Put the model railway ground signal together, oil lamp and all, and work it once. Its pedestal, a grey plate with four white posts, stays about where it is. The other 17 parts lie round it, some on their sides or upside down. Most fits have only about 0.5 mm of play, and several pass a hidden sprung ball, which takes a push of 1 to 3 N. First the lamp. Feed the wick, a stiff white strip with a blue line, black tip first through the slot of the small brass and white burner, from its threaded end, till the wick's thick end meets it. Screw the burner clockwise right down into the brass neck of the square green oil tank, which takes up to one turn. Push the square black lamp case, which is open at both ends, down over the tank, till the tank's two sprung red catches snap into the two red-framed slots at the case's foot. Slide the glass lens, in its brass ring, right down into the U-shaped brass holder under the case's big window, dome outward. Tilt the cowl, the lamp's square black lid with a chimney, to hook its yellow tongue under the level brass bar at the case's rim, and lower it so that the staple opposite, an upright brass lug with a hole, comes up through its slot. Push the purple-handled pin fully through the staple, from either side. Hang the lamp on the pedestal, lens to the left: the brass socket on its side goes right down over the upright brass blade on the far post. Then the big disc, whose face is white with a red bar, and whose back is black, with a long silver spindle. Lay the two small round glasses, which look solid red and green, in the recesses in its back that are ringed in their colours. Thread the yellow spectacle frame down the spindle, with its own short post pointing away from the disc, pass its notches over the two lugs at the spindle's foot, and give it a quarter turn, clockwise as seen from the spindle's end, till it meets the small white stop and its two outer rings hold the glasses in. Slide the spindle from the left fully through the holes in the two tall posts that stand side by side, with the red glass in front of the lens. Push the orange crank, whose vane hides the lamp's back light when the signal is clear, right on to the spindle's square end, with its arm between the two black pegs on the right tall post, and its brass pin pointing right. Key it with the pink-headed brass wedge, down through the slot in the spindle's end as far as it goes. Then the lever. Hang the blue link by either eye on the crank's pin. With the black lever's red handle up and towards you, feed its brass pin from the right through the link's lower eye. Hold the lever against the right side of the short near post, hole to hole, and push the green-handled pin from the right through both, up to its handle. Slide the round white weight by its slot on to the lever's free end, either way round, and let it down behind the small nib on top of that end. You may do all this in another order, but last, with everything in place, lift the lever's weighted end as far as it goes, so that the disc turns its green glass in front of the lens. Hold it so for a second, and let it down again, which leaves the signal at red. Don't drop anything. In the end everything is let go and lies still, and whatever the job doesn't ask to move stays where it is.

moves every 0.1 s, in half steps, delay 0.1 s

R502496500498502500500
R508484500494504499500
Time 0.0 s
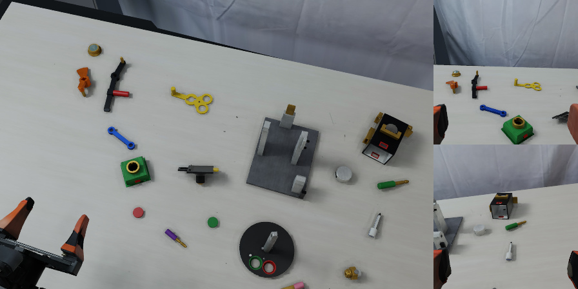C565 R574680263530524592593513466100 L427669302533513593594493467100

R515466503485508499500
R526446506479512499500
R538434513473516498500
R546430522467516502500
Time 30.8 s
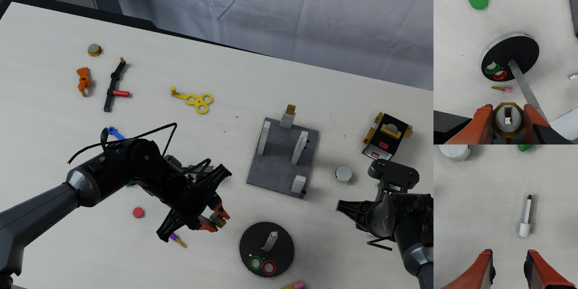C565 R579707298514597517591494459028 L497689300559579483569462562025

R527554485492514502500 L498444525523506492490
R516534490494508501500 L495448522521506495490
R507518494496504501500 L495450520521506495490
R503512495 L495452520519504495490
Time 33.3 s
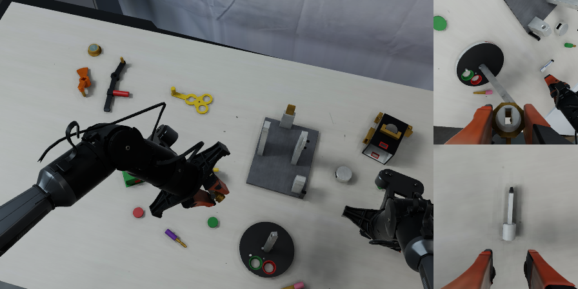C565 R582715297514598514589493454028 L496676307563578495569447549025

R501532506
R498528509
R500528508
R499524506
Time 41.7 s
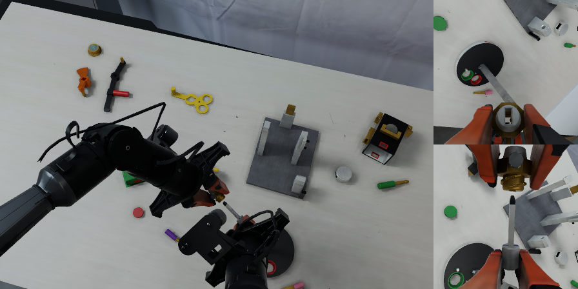C565 R515680295505573568569448550013 L496676307563578495569447549025

hold
R495500505
R490500509499500506500 L500502498
R486498512499500506500 L500502498
R488498509 L501500498
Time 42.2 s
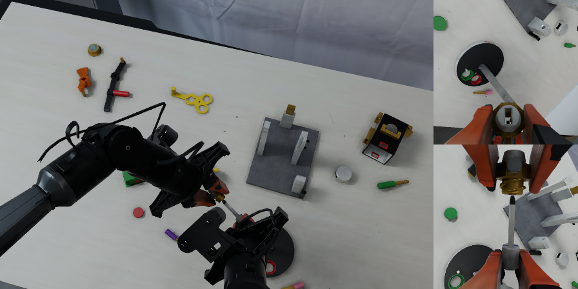C565 R514680296504573568570449550013 L496676307563578495569447549025

R485496508501498506500 L501502496
R485494508501498506500 L502502493498502500490
R482492509501496506500 L502504491
R478490510504494507500 L502504489496504501490
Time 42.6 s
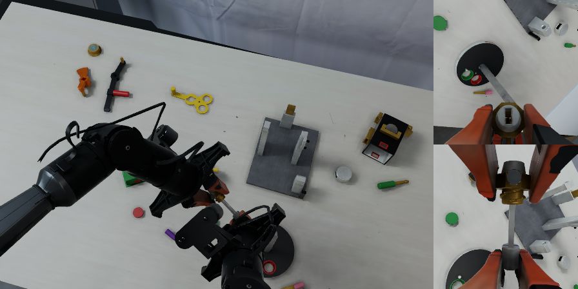C565 R512679297504573568571450550013 L496676307563578495569447549025

R478490510504494507500 L503504487
R478488510504494507500 L503504487
R478486510504496507500 L503504487496504501490
R476484512504496507500 L505504486
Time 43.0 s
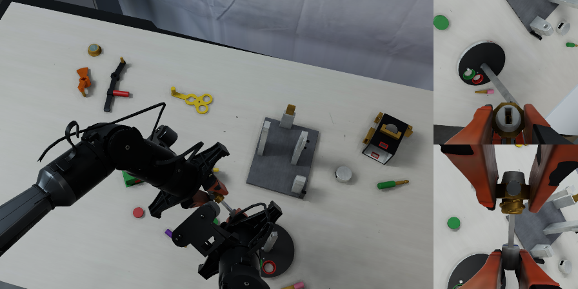C565 R511679298503573568570450551013 L496676307562578494570448549025

R473482515504496507500 L505504486
R473482515504496507500 L507502486
R473482515504494507500 L507502486
R471480517504494507500 L509502486
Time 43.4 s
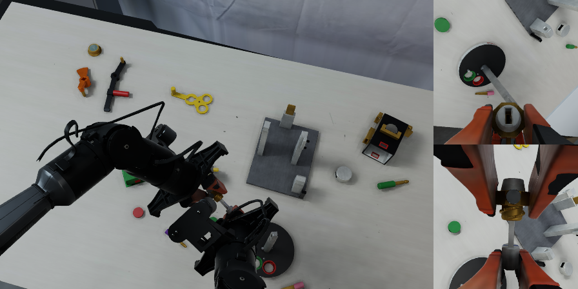C565 R510679299503574568571451551013 L495676308562578495570448549025

R471480517506494507500 L509502486
R470478520506494507500 L507502486
R468478520506494507500 L507502486
R468478520506494507500 L507502486
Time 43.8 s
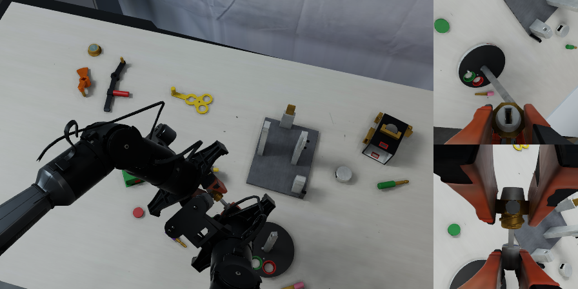C565 R508678301503574567571451550013 L495676308562578495570448549025

R467480518506492509500 L506504484
R471482515506492507500 L503504489
R472484513506492507500 L502504489
R470482513506492509500 L503504487
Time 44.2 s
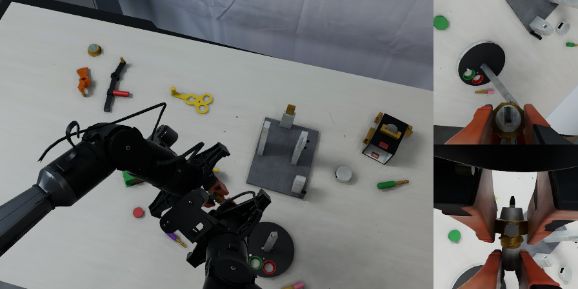C565 R507677302503574568571451550013 L496676307562578494570448549025

R470482513506492509500 L503504487
R472482513506492509500 L503504487
R472482513506490509500 L503504487
R472482513506490509500 L503504487
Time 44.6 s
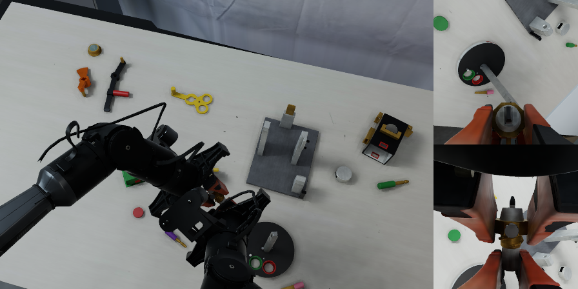C565 R507677302504574567571451550013 L496676307562578494570448549025

R472482511508490508500 L503504487
R472482511509492510500 L503504487
R472482511509492510500 L501504487
R472482511508490508500 L501504487
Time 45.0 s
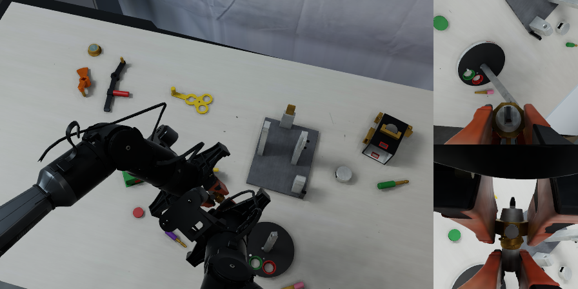C565 R507677302503574567571451550013 L496676307562578494570448549025

R485492508503496505500 L500502498498502500529
R499502502499502502500 L498500509500500498529
L498500509500500498522
L493502522504496499500
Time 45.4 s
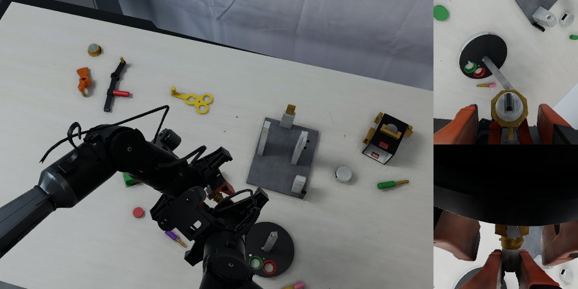C565 R506678302503574567571452551013 L497676304563577490571449548052

R504498501 L484494527506494501500
R504496501 L476484527507494502500
R502496501 L465472527507494502500
L455460527506492501500
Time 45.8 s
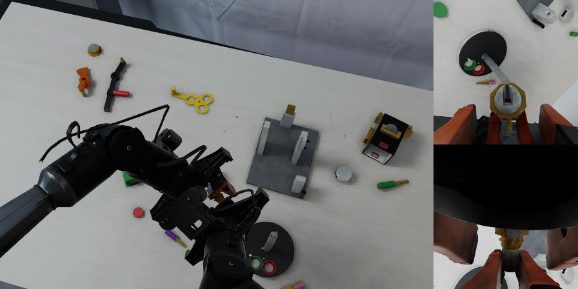C565 R506678303503574567572452550013 L496674304563577489571448548052

L442450531508488500500
L432446533510486500500
R500492516507494504500 L425478537514472497500
R496486536514488507500 L419510540517460494500
